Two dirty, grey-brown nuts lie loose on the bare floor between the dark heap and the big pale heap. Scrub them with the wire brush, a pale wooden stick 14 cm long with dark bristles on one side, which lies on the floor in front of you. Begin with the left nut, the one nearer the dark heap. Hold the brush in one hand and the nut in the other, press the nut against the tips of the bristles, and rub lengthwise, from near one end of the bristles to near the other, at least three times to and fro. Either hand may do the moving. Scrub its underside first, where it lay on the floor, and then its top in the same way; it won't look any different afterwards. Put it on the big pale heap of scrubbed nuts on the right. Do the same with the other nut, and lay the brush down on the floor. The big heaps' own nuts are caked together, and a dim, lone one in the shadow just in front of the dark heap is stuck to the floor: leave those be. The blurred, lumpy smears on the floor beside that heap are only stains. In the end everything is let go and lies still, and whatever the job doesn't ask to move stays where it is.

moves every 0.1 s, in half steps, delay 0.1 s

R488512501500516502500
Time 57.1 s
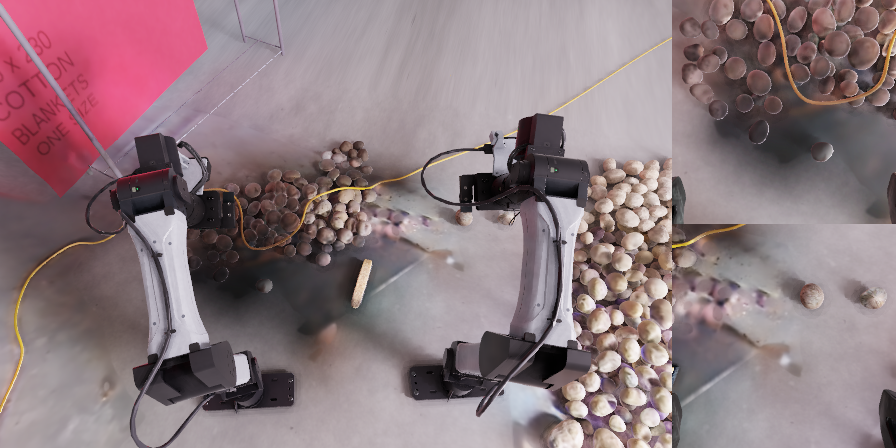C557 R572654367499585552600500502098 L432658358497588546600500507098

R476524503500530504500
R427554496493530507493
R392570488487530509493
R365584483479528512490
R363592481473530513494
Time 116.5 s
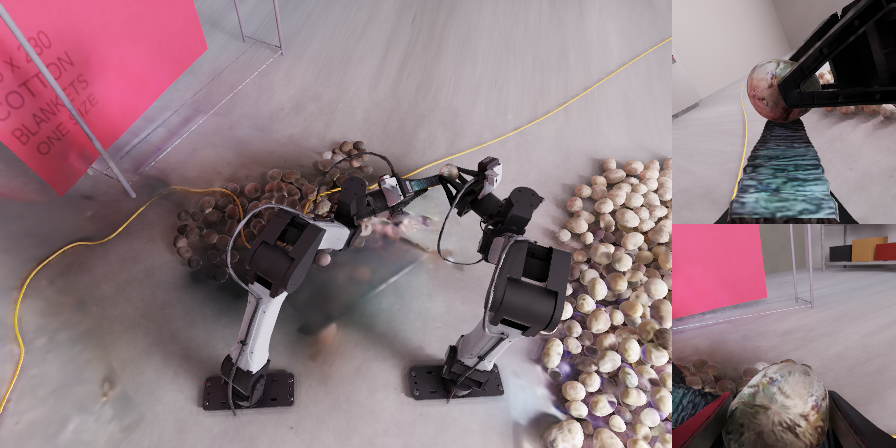C557 R563676401437498577577510563045 L551683398594491533534536413023

R521430492506504497490 L497446490513502491490
R516444496506502497490 L497450490511502491490
R512480503 L497450492511502493490
R513506509492502503490 L497454492509502493490
R515506508494502503490 L497462494507500493490
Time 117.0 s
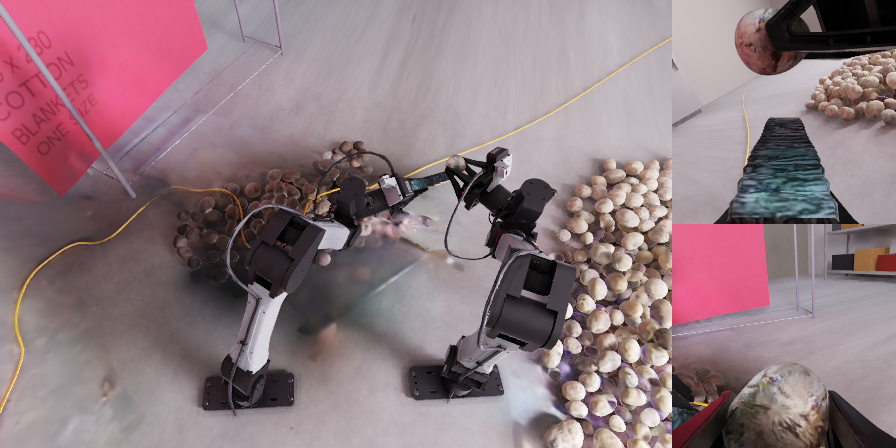C557 R564666399437496577577506563045 L551680397594488532534538414023

R515502508 L500478498
R513500509 L500496502
R509502507 L500506504
R505506506 L500508504
R502506504 L502508502
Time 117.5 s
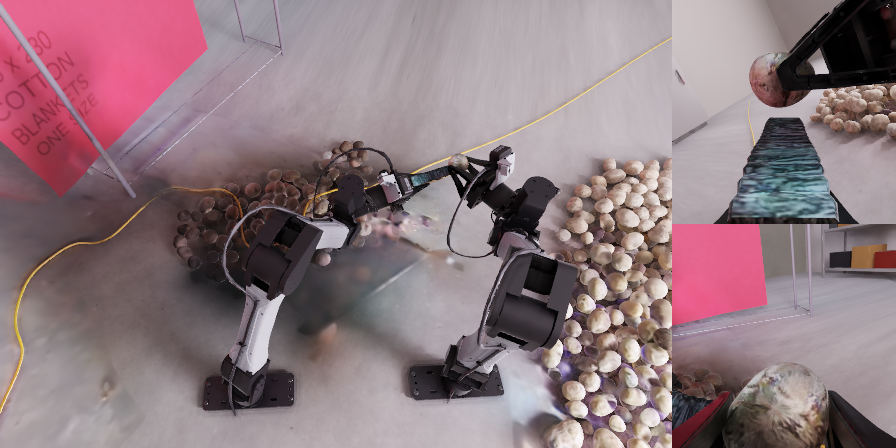C557 R566666400438496578578507563045 L551676397594484531535540415023

L502508502
L502508502
L500508504
L500506504
L500506502
L502506502
R499524474475502495490 L502502498519500506490
R500548448451504489490 L501498494539498510490
R503536415441510472490 L503498488568496515490
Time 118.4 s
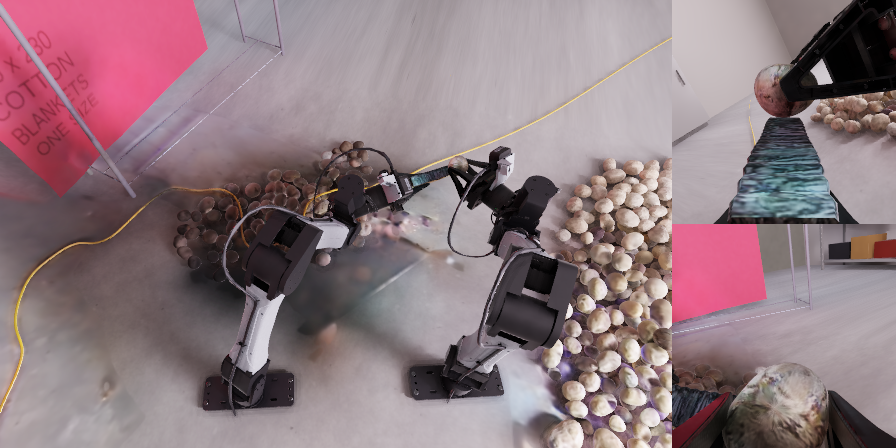C557 R566669400438501579578511561045 L551676396594485531534542416023

R503522395439514456490 L502498482590496516490
R508536388429520441490 L504508477611496522490
R513558378416526429490 L504520477623494525490
R507588377403528422490 L504528477630492528490
R498608375396528419490 L502528480636492527490
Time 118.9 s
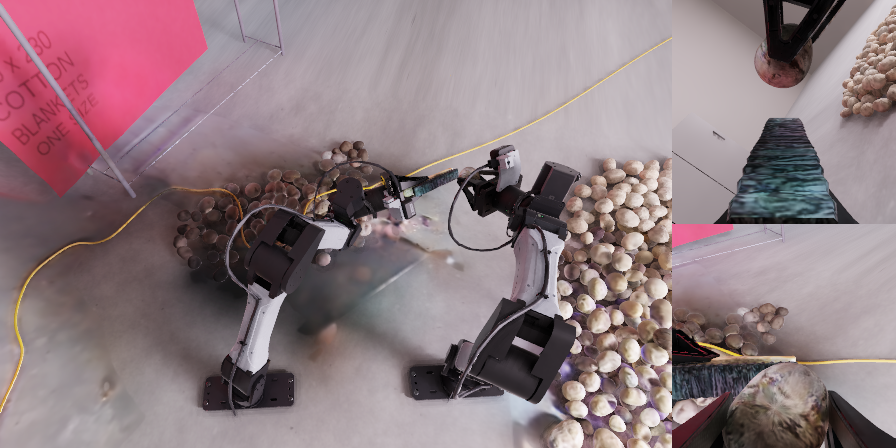C557 R570666388455538581588505547045 L552675392596481522528584453023

R476618396399520427490 L500522484628492526490
R471616421408514434490 L499520488619492523490
R475592454428510446490 L497518492595492518490
R478566480445508456490 L496518496574494516490
R491538489466508469490 L496518500549496511490
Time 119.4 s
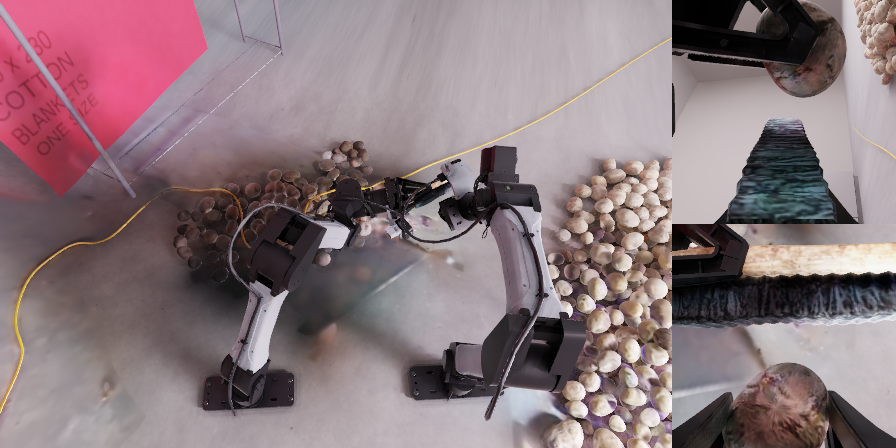C557 R560682377483586549589492544045 L552676388598481511516597520023

R493518495480506480490 L496516504531496509490
R501506490491504487490 L495516509515496506490
R501502490493502493490 L497516510507498505490
R499502488495500494490 L497514510
R497502490 L495514511
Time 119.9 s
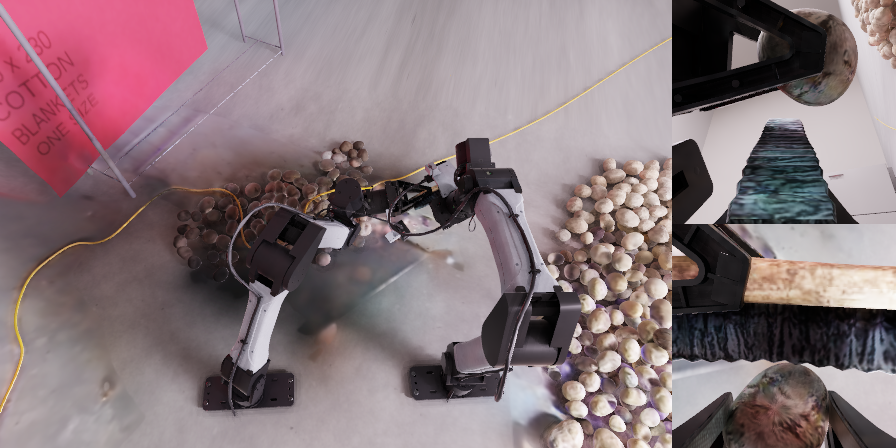C557 R559685378494591540589487543045 L552676387598482509513592537023

R497502490 L497516508
R495502490 L499514506
R495502492 L500514502
R497500494 L502510502
L502508500
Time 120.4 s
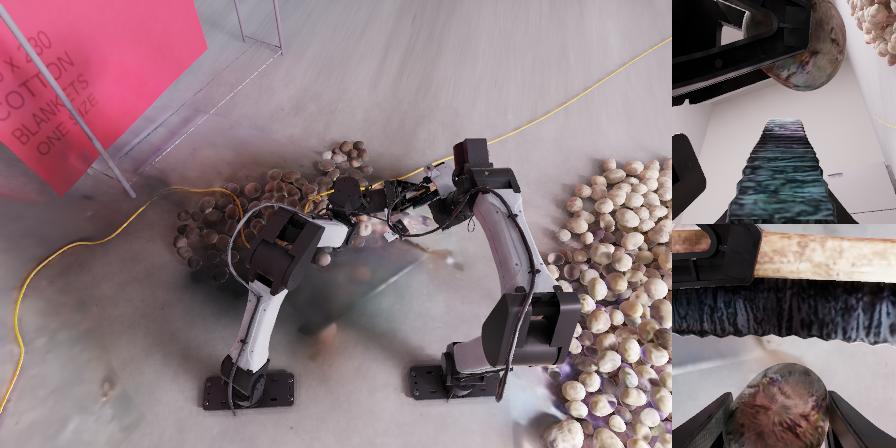C557 R559685377495592539589487544045 L552677389598484509512592537023

hold
hold
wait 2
R472494503500504502490 L504498502
R446490506498508502490 L506498503
R420486519496496502490 L508494503
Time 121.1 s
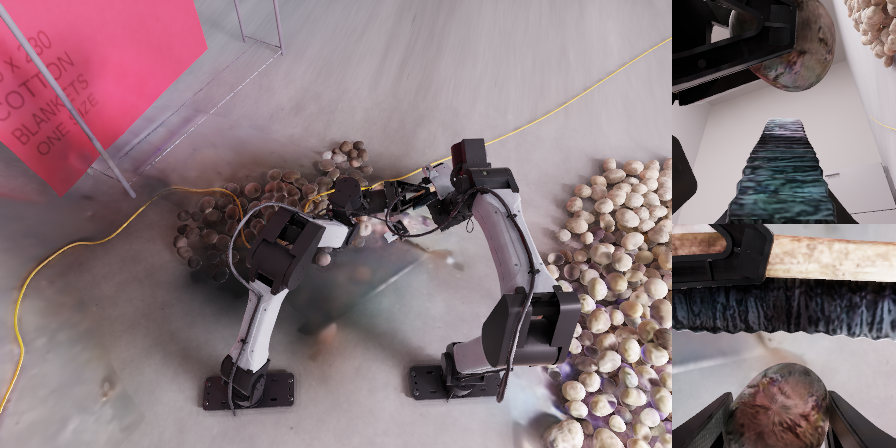C557 R557685377495592539589486544045 L552678389598484509512592537023

R413488528494486501490 L508494501502500498490
R479488543494490501490 L502496496
R530482553496494504490 L499502490
R575472562503500506490 L502504478
R605466573510504503490 L499508472500506500490
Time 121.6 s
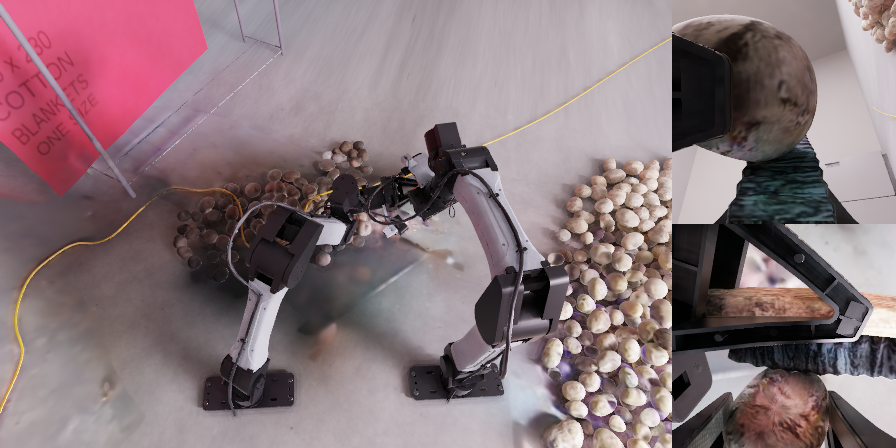C557 R552681383493594533587490548045 L550677393597482514511592538023

R592468568514508500490 L499514472498508502490
R569476561514510500490 L499514472496510504490
R497496527510506503490 L506506477498508502490
R439512499508502503490 L510502481498508502490
R397524477506496503490 L516500480498508502490
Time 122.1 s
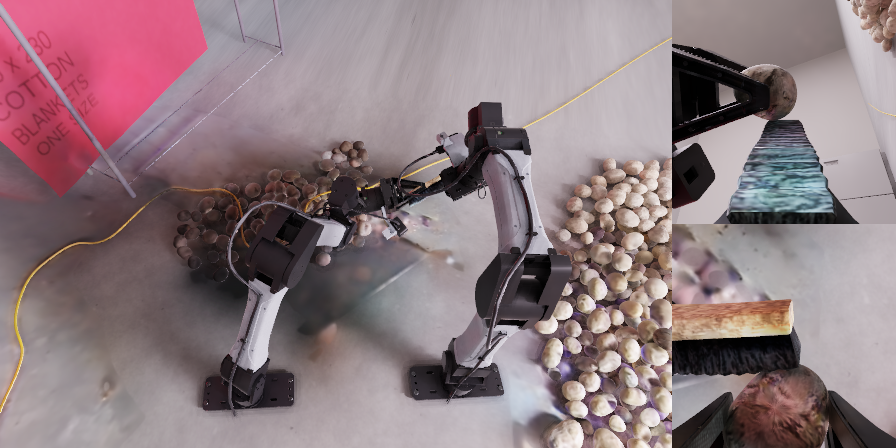C557 R565677390498593537591486539045 L549678392597483515511592537023

R373526462505490506490 L522496479500510502490
R392516468505484508490 L524494477502510500490
R415510477505480508490 L525492475502512500490
R483498508505486510490 L521498472502512500490
R536488530505490510490 L515504468500510502490
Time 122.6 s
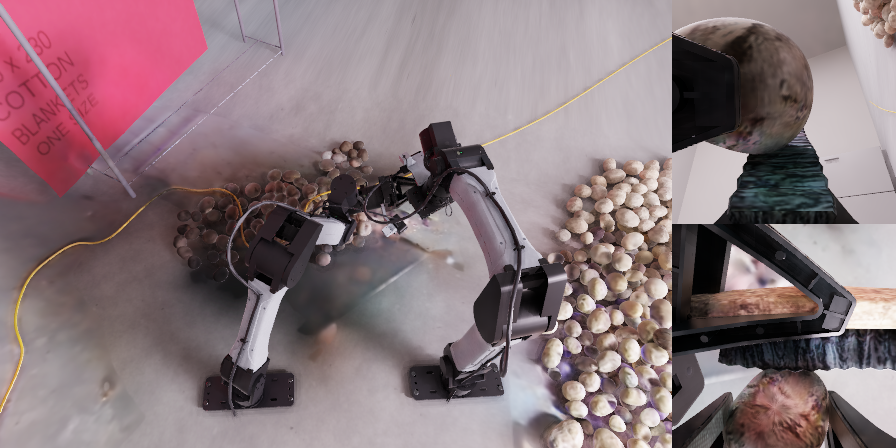C557 R548682381498594534587485547045 L549677393597482515511592538023

R576476550507496511490 L508508467500510502490
R602466567509502507490 L504510467500510502490
R588472567510506503490 L501512470498508502490
R565480557510510501490 L501510472498508502490
R494500523508506501490 L507504475500508502490
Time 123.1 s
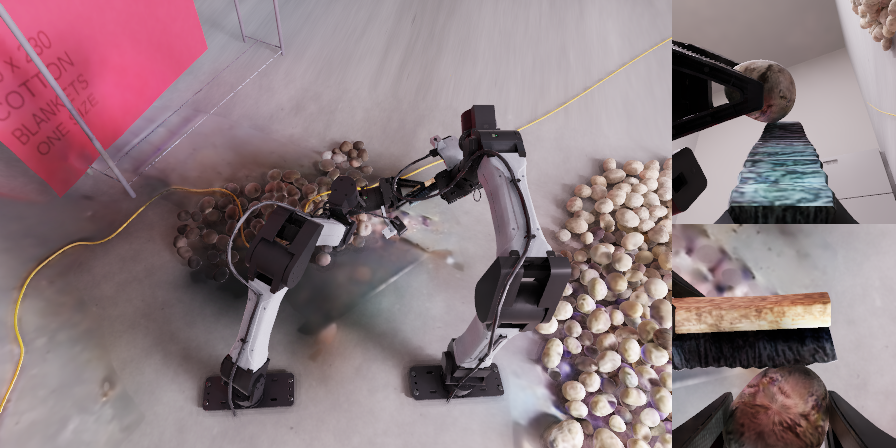C557 R564677389496593537590487541045 L549679392597483515510592537023

R439514495506502503490 L512498479500508502490
R398526473506496503490 L518494480502508500490
R373528460505490508490 L524492479502510500490
R390518466505484508490 L526488477504510500490
R415510477505480508490 L527490475504512500490
